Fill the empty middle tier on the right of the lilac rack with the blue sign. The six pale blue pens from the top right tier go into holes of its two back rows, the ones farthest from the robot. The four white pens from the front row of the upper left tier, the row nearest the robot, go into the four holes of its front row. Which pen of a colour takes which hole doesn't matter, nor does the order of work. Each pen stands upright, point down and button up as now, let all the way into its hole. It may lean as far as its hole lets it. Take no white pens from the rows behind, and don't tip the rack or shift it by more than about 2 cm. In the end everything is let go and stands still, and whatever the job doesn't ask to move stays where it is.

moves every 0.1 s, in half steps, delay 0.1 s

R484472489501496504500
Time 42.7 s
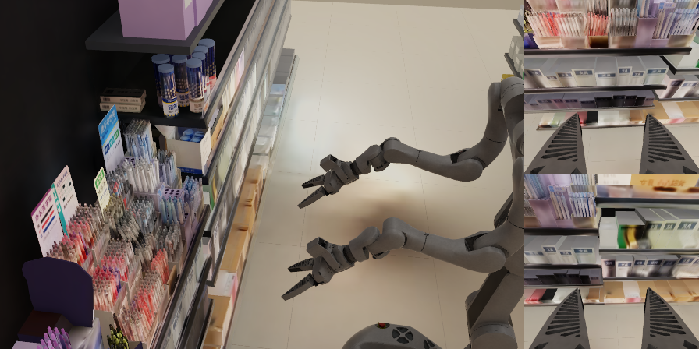C534 R540838706423562514516498599119e684782667 L522843590426566514519501598119e664782553 E500524

R468444477499492508500
R458426469500490510494
R456424467500490510494
R453424466498490513492
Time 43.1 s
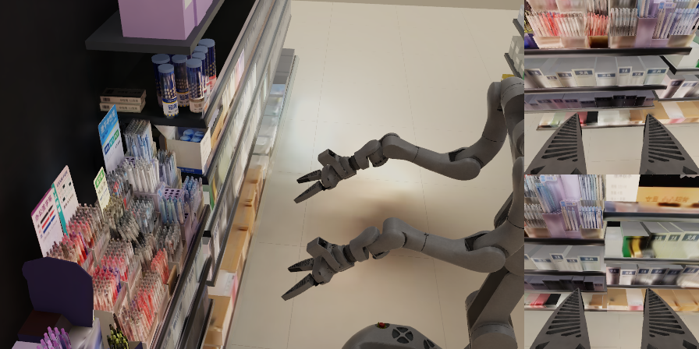C534 R533826701418557510511499599113e681782668 L522843590426566514519501598119e664782553 E500524

R454422467498490513495
R453418466500488512493
R451416464500488512500
R451414464498488513493
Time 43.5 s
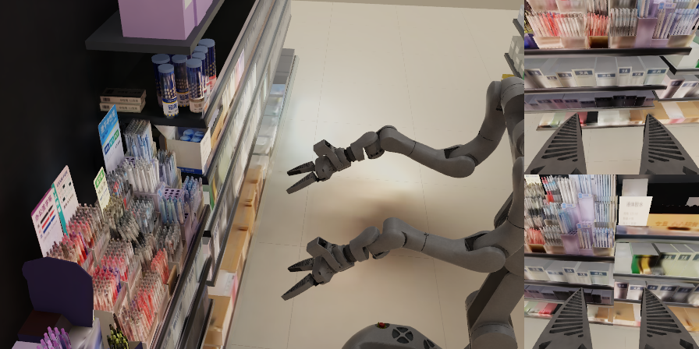C534 R524810694413550503504500600103e676780670 L522843590426566514519501598119e664782553 E500524

R451412464498488513500
R449410464500488512493
R449410462500488512500
R449410462500488512493
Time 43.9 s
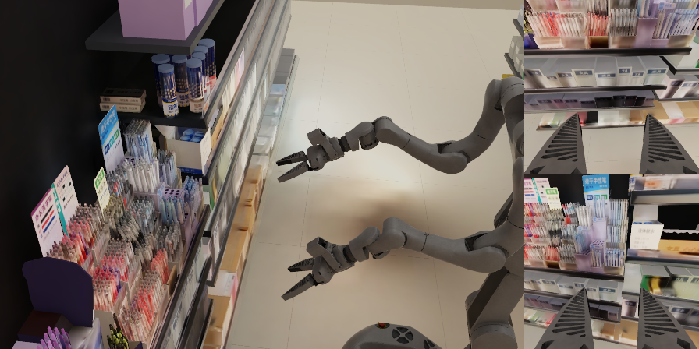C534 R514793687409542496495500600094e669777672 L522843590426566514519501598119e664782553 E500524

R446408461498488513495
R444402459498486514492
R444398459499486516495
R446396469500490514492
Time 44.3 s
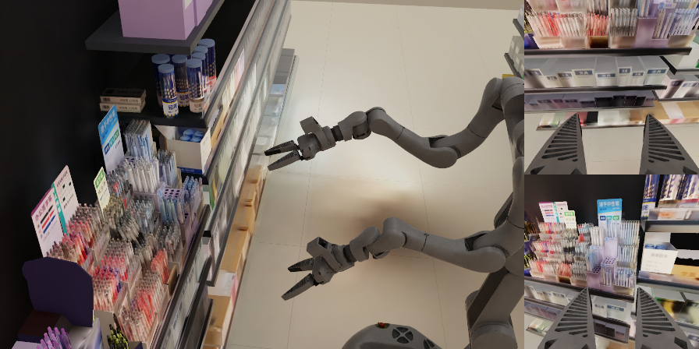C534 R503773678406532487486500599083e658771674 L522843590426566514519501598119e664782553 E500524

R448394472500490510494
R458400481499494506492
R466410494501498504495
R475432496500498502495
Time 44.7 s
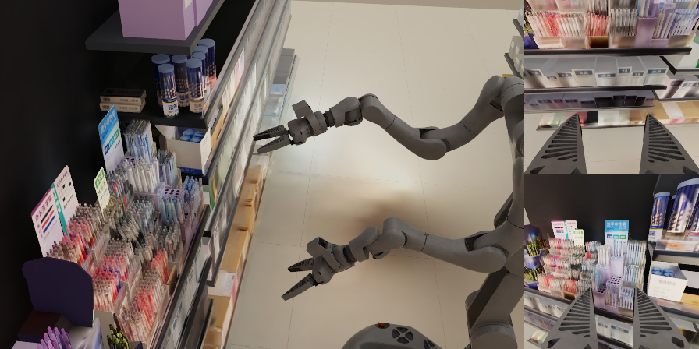C534 R496756676406529484483500599073e650765675 L522843590426566514519501598119e664782553 E500524

R481448497
R491474495
R497490496
R501500494
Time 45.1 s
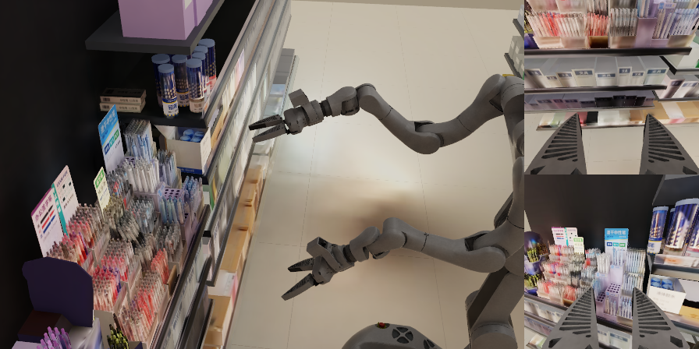C534 R493750676405528483483500598071e646761676 L522843590426566514519501598119e664782553 E500524

R501502496
R499500496
R499500496
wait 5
B505501500
B510501500
B515502500
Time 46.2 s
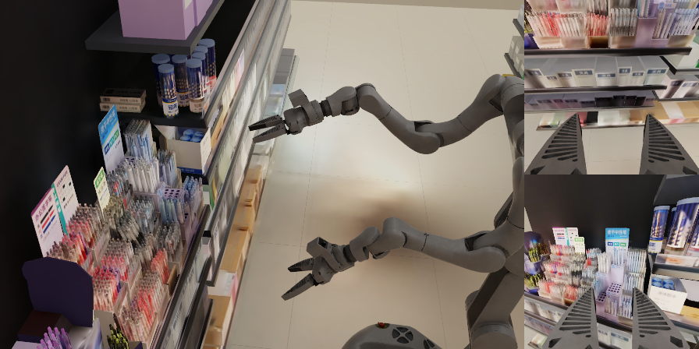C534 R493750676406528483482500598071e645760676 L522843590426566514519501598119e663782553 E500524

B518503500
B520503500
B521504500
B521504500
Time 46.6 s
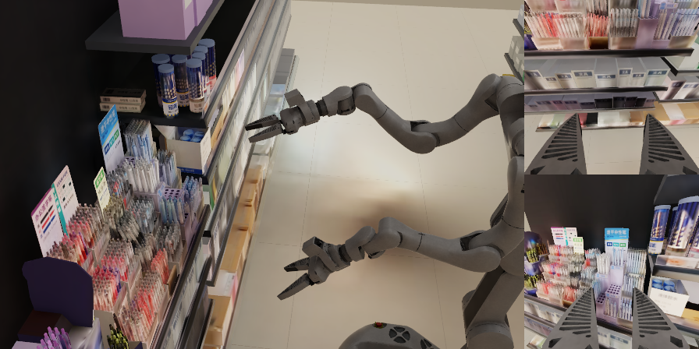C534 R489750676406528483482500598071e641760677 L518843591426566514519501598119e659782553 E500524

B521505500
B521505500
B521505500
B521505500
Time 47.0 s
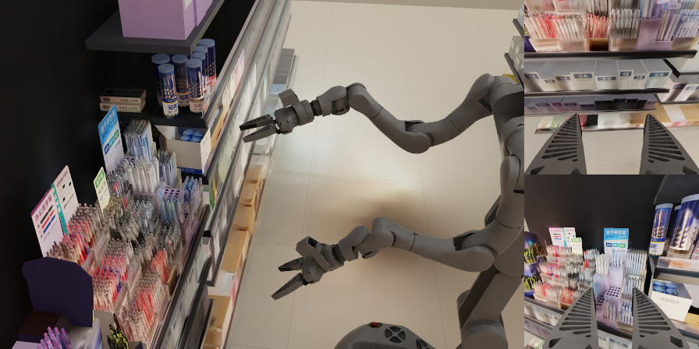C534 R484750676406528483482500598071e636760677 L513843591426566514519501598119e655782554 E500524

B521505500
B521505500
B521505500
B521505500
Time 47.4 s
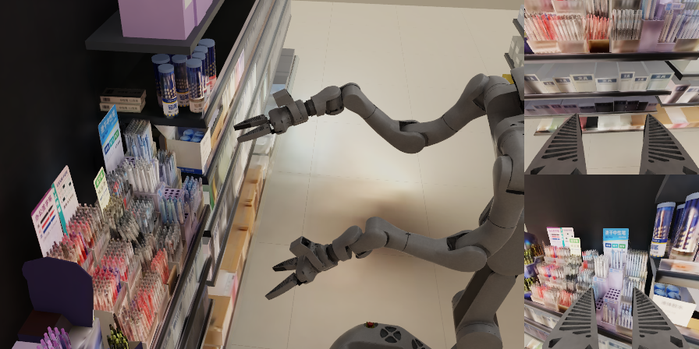C534 R479750676406528483482500598071e631760677 L508843591426566514519501598119e650782554 E500524

B521505500
B521505500
B521505500
B521504500
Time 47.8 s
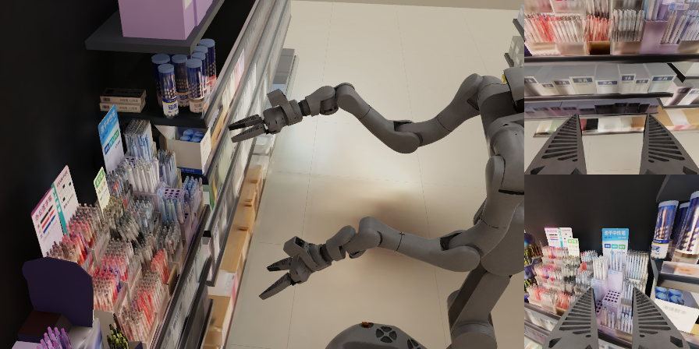C534 R474750676406528483482500598071e627760677 L503843591426566514519501598119e645782554 E500524

B521504500
B521504500
B521505500
B521505500
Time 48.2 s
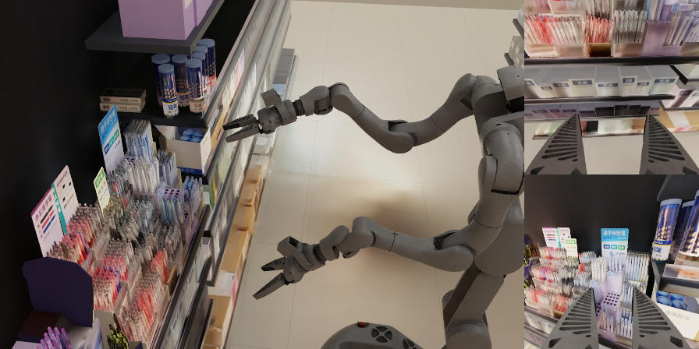C534 R470750677406528483482500598071e622760677 L499843591426566514519501598119e640782554 E500524

B521505500
B521505500
B521505500
B521505500
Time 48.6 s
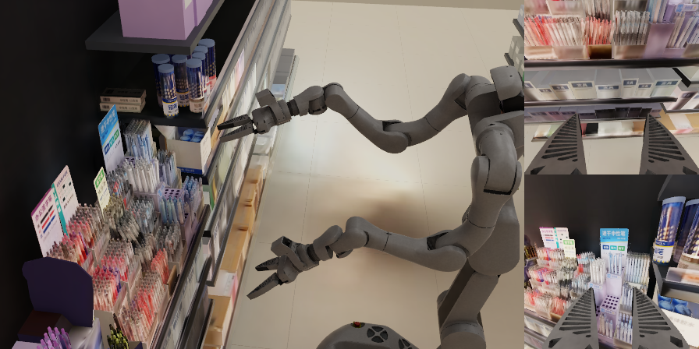C534 R465750677406528483482500598071e617760677 L494843591426566514519501598119e635782554 E500524

B521505500
B521505500
B521505500
B521505500
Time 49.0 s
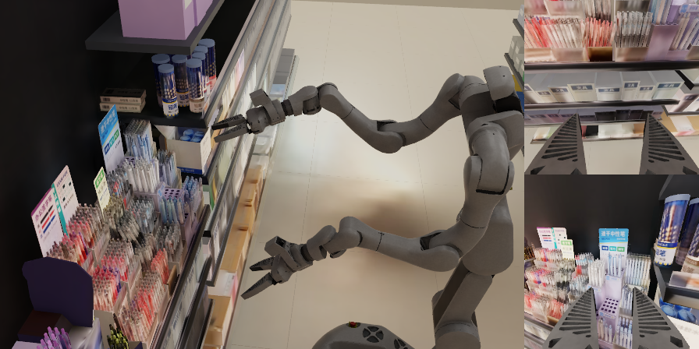C534 R460750677406528483482500598071e612760677 L489843592426566514519501598119e630782554 E500524

B521505500
B521505500
B521505500
B521504500
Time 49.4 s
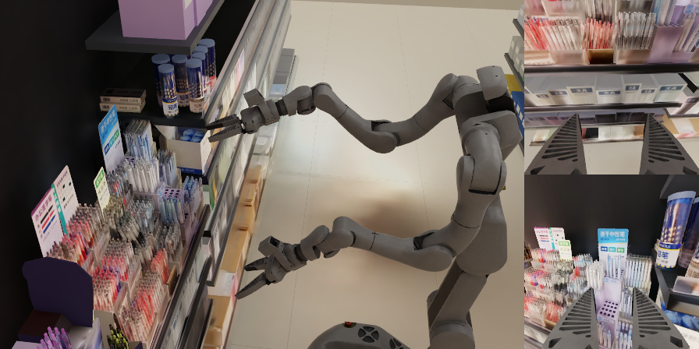C534 R455750677406528483482500598071e607760677 L484843592426566514519501598119e626782554 E500524

B521504500
B521504500
B521505500
B521505500
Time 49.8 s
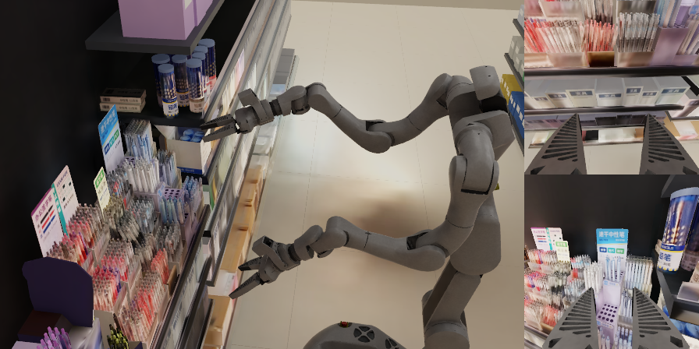C534 R450750677406528483482500598071e602760677 L479843592426566514519501598119e620782554 E500524

B521505500
B521505500
B521505500
B521505500
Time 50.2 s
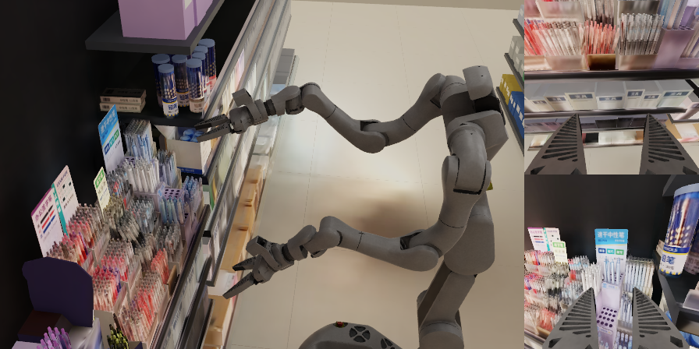C534 R445750677406528483482500598071e597760677 L474843592426566514519501598119e615782554 E500524

B521505500
B521505500
B521505500
B521505500
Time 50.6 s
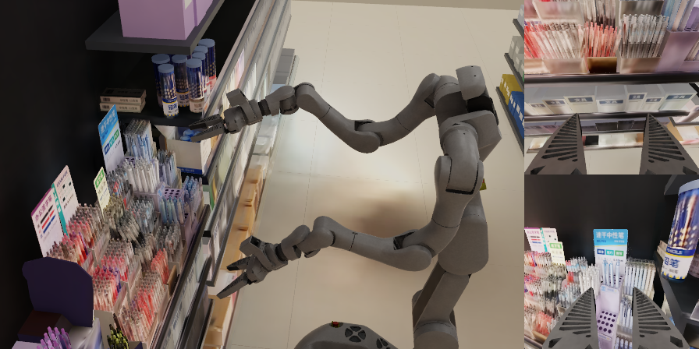C534 R440750677406528483482500598071e593760678 L469843592426566514519501598119e611782554 E500524

B521505500
B521505500
B521505500
B521504500
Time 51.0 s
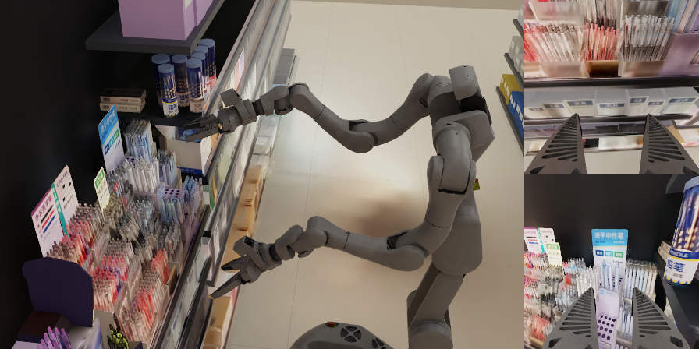C534 R436750677406528483482500598071e588760678 L465843592426566514519501598119e606782554 E500524

B521504500
B521504500
B521505500
B521505500
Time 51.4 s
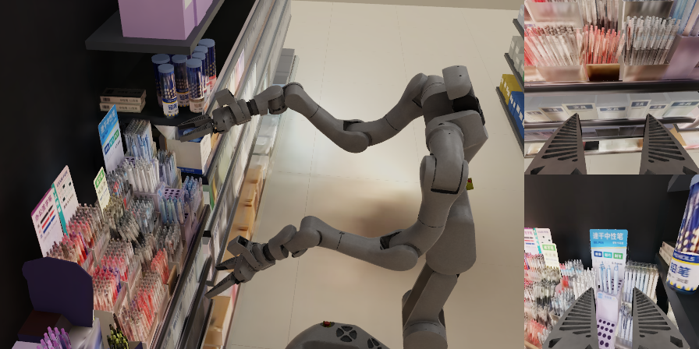C534 R431750678406528483482500598071e583760678 L460843592426566514519501598119e601782555 E500524

B521505500
B521505500
B521505500
B521505500
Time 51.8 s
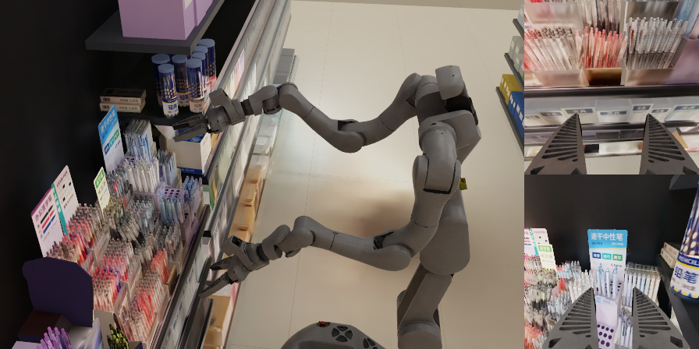C534 R426750678406528483482500598071e578760678 L455843592426566514519501598119e596782555 E500524

B522505500
B517504500
B512503500
B507503500
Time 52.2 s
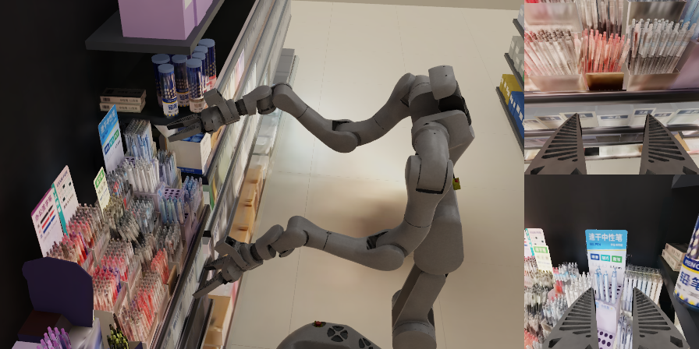C534 R421750678406528483482500598071e574760678 L450843592426566514519501598119e592782555 E500524

hold
hold
hold
hold
R484496499500498500460
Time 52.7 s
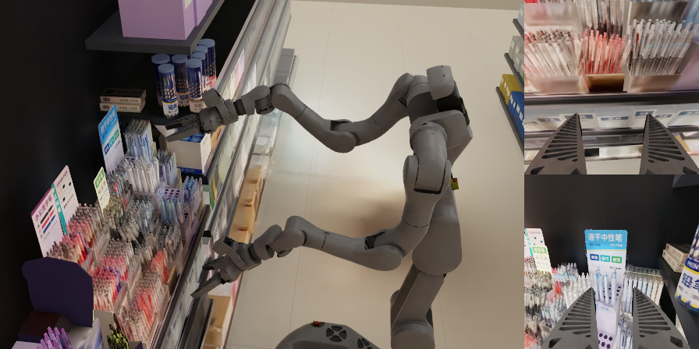C534 R421750678406528483482500598071e572760678 L450843592426566514519501598119e591782555 E500524

R467494498498498500460
R453484496498498502463
R446480491498498502487
R443480488498496502494
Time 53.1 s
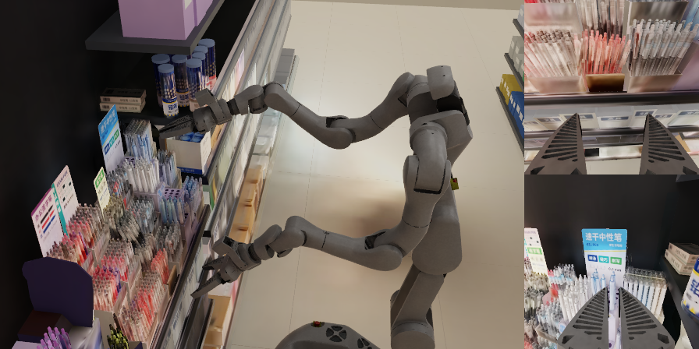C534 R413750678406529482481501598013e568755678 L450843592426566514519501598119e591782555 E500524

R442482484
R453488486
R465490488
R479494496
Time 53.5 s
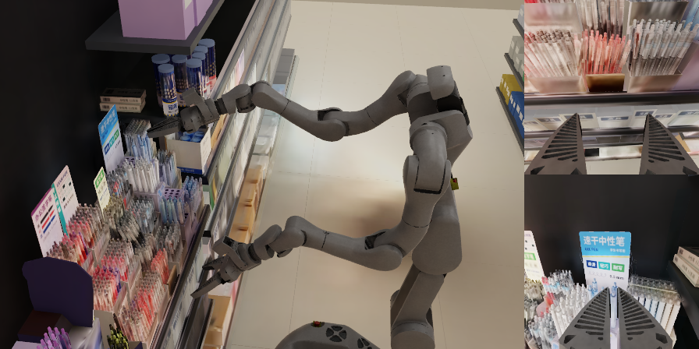C534 R404749675406529480479502598013e563748677 L450843592426566514519501598119e591782555 E500524

R487496498
R494496501501500504487
R496496501501500504487
hold
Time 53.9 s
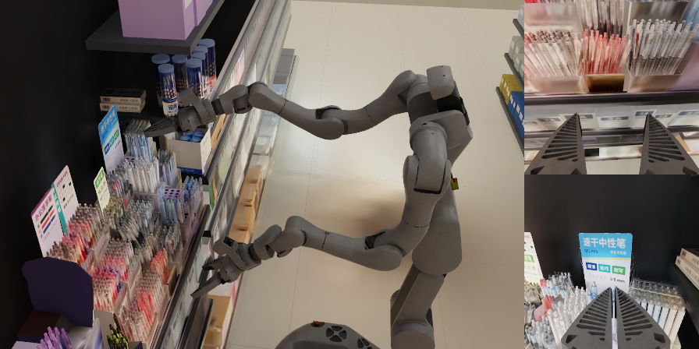C534 R402749675406527480479501598005e562746677 L450843592426566514519501598119e591782555 E500524

hold
hold
R500486500
R500472500
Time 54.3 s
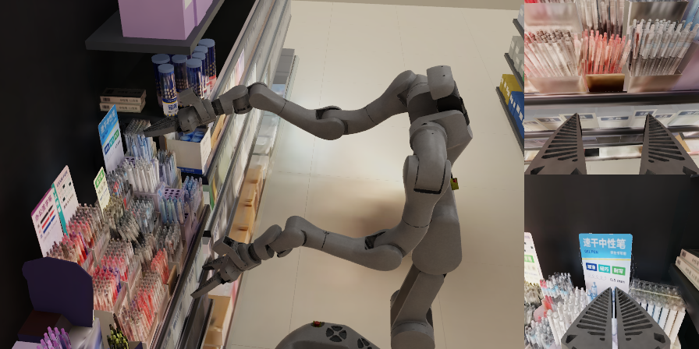C534 R402748675406527479479501598005e562746677 L450843592426566514519501598119e591782555 E500524

R500452500
R500440500502500500496
R508440490
R517446481504500501496
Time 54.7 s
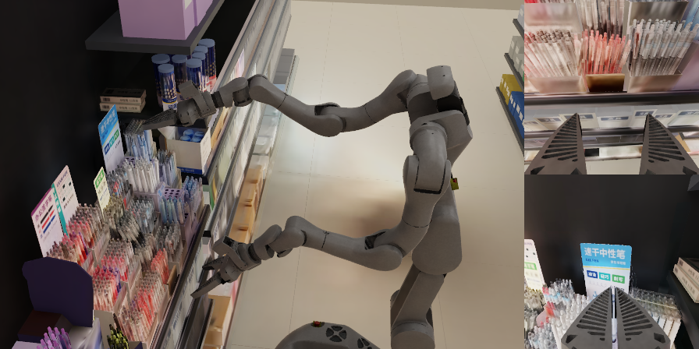C534 R403738674406527480479501598005e561744676 L450843592426566514519501598119e591782555 E500524

R535470468
R550488459501500504496
R548530459
R543558466501500504496
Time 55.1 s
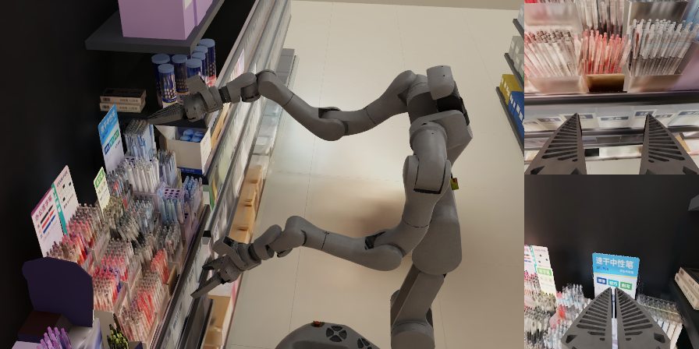C534 R412736666405524480479498598005e565751674 L450843592426566514519501598119e591782555 E500524

R526582483
R511596494501500504496
R502600502501502506496
R501606504
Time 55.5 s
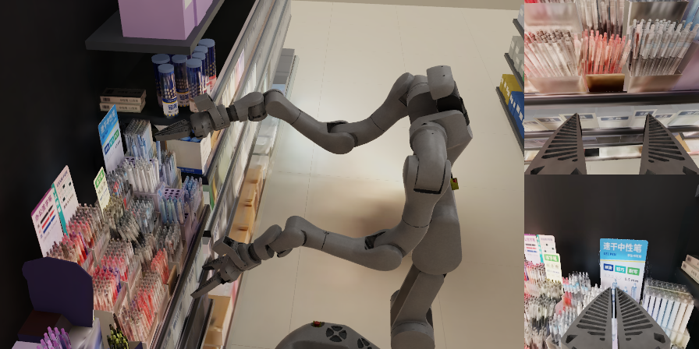C534 R414750664404521480479497598005e572760672 L450843592426566514519501598119e591782555 E500524

R492596503
R482584503
R482558503
R488538500
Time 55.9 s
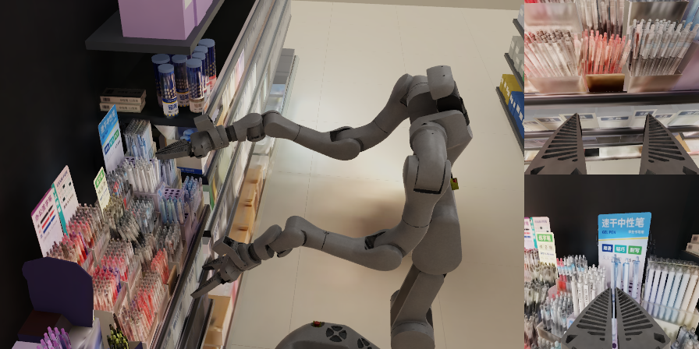C534 R412768664404521480479497598005e577764671 L450843592426566514519501598119e591782555 E500524

R494516499
R496502501
R498496500
R498496500
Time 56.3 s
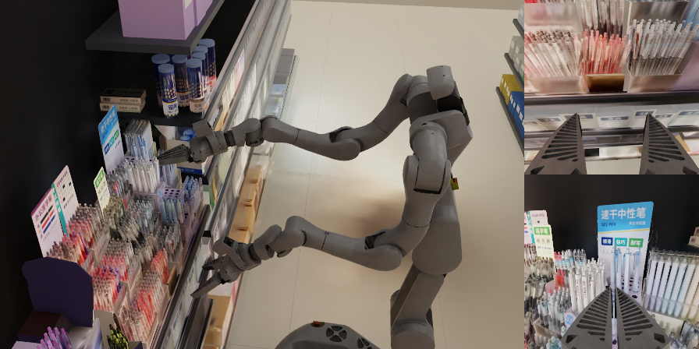C534 R411769664404521480479497598005e577764671 L450843592426566514519501598119e591782555 E500524

R498496500
R498496500
R498496500
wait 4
R498510500500500502496
R498520502
R500532502
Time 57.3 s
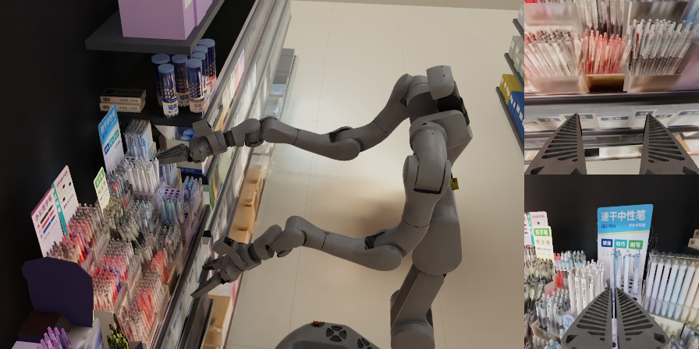C534 R411770664404520480479497598005e577764671 L450843592426566514519501598119e591782555 E500524

R500538500502500498496
R498538498
R498536498504500497496
R500530498
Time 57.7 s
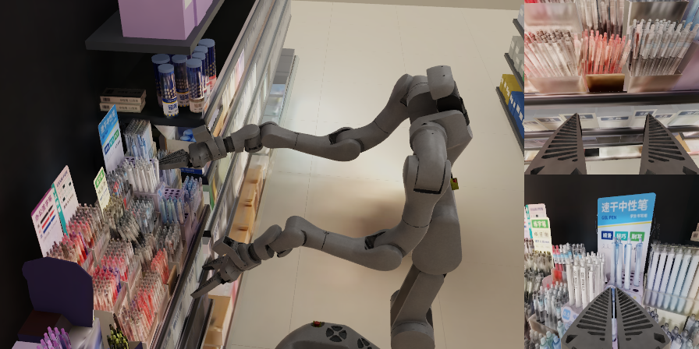C534 R410777664404521481479495598005e577764671 L450843592426566514519501598119e591782555 E500524

R498522498503500495496
R498514498
R500508500
R502508502500500498514
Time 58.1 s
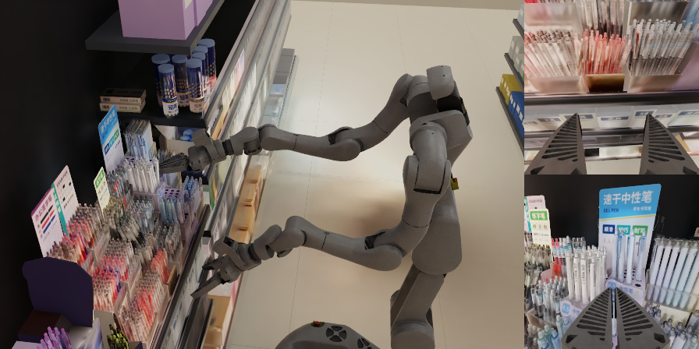C534 R410778663404523481479494598005e577764671 L450843592426566514519501598119e591782555 E500524

R502508502500500498508
R502508500500500498506
R502508500
R500508502
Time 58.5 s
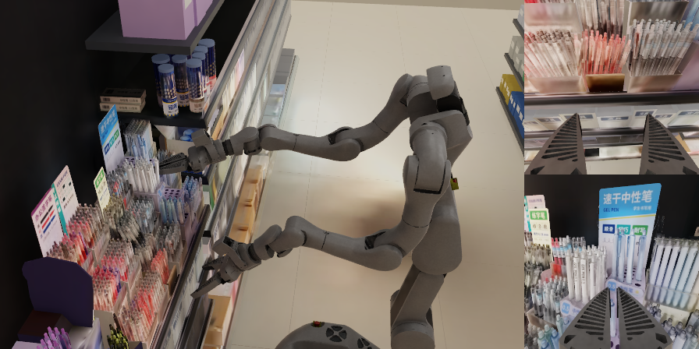C534 R410779663405523481479494598012e577764671 L450843592426566514519501598119e591782555 E500524

R500506500
R511498502497500496500
R519492505495500493500
R524474508493500493500
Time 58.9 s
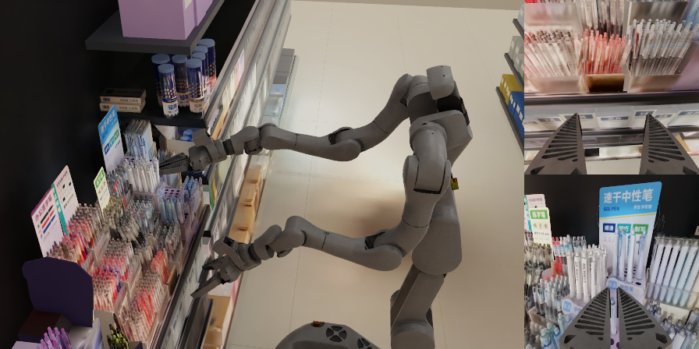C534 R412778663405525481479496598012e577764671 L450843592426566514519501598119e591782555 E500524

R524460508495500493500
R515440518497500496508
R505426530498500500508
R495416541498500502514
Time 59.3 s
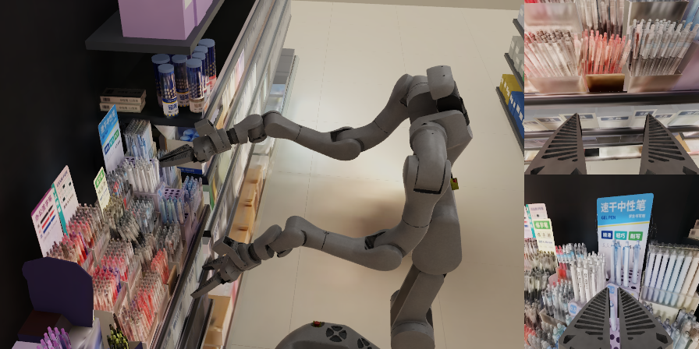C534 R415768667406528480479499598018e576763673 L450843592426566514519501598119e591782555 E500524

R491416544498500500511
R485428529500500500507
R480436512
R486464502
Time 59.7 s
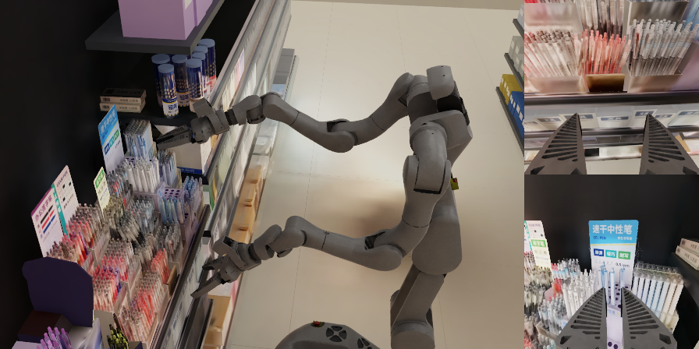C534 R413754672406528480479498598028e571758676 L450843592426566514519501598119e591782555 E500524

R496484499
hold
hold
R499498496
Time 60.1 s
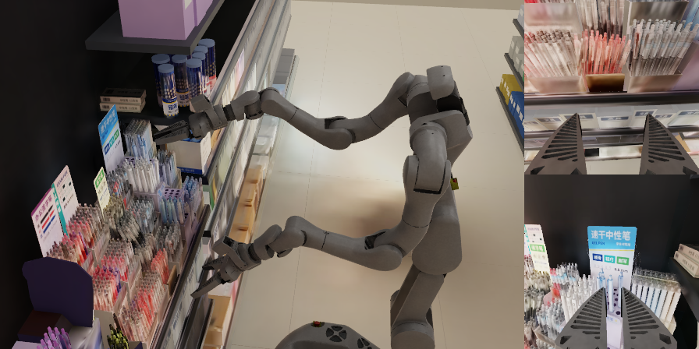C534 R412753672406528480479498598028e569756676 L450843592426566514519501598119e591782555 E500524

R499498496
hold
hold
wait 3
R485482496502496498490
